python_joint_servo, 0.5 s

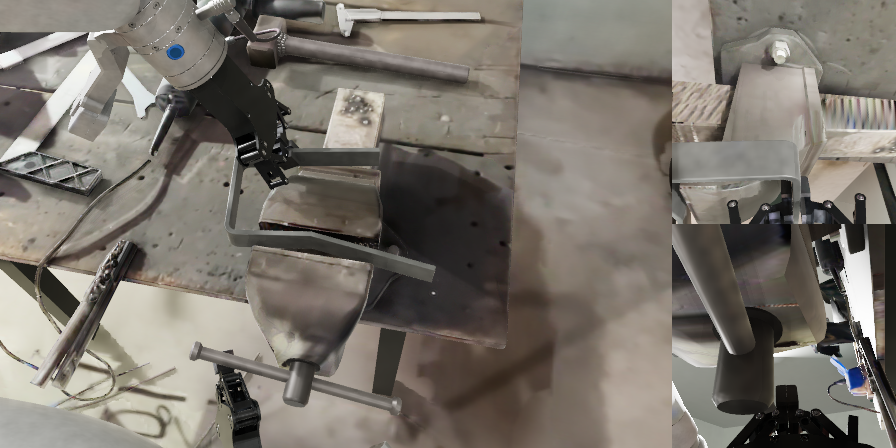R joints -45 43 -44 -125 111 -20 44, 213 -41 84, 87 46 18, 1 35 -94, 0. L joints -124 19 116 -95 78 -46 22, 402 -63 171, 9 -44 -89, 98 21 -1, 5. Camera 63 -188 626, 51 12 -85, 20 -98 -2
right.servo_j([-0.783, 0.742, -0.775, -2.186, 1.937, -0.344, 0.770])
right.gripper.move(0.000)
left.servo_j([-2.160, 0.328, 2.028, -1.657, 1.364, -0.797, 0.383])
left.gripper.move(0.005)

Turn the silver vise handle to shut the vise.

right.servo_j([-1.121, 1.003, -0.473, -2.386, 2.299, -0.138, 1.076])
left.gripper.move(0.000)
